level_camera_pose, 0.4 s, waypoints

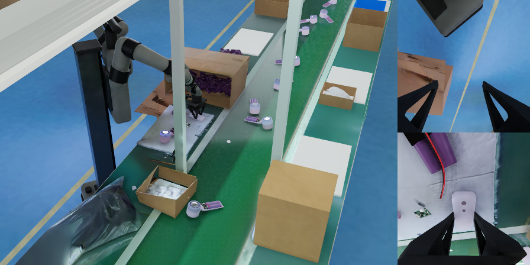R -5 1433 2159, 5 100 -6, 61 1 79, 39. L -527 1441 2543, 0 100 1, -98 0 19, 89. Base. Camera 1449, 0 58 81, 100 0 0
R499858790505600494561501579039 L368860886500600501402500519089 B500500500

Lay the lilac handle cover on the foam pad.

R500858790507600495561500579034
